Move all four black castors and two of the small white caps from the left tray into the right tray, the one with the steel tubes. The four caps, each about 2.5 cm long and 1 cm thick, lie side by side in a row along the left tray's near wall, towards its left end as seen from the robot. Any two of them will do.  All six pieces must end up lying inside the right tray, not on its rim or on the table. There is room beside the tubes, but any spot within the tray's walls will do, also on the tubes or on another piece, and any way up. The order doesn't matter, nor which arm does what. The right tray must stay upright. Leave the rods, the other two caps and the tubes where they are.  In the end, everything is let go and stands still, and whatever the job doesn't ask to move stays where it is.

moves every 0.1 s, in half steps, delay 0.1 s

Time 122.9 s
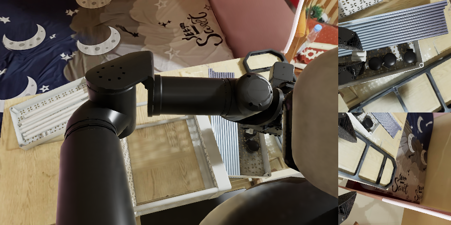C563 R631646353454561565583503556093e617636249 L565667318508597525596499472019e477589296

L527518423504508499500e520510498
L523538434503508499500e522512497
L518552451502508501500
L511558459502504501500
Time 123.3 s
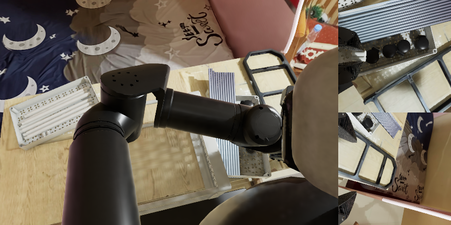C563 R631646353454561565583503556093e617636249 L570671305510596527595499468019e480593295

L509538471
L503536484
L503536497
L499538497
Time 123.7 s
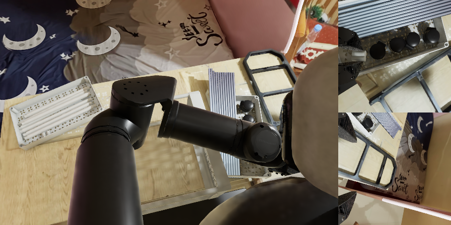C563 R631646353454561565583503556093e617636249 L571679301511595528594499466019e482597294

L499532496
L499526496
L501522496
L501518498e500522487
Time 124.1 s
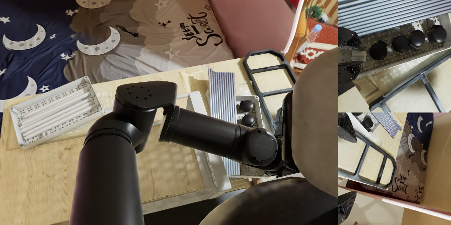C563 R631646353454561565583503556093e617636249 L571685301510595528594500466019e482599292

L501518498e501524485
L501518496
L500516500
L500512500500500500514
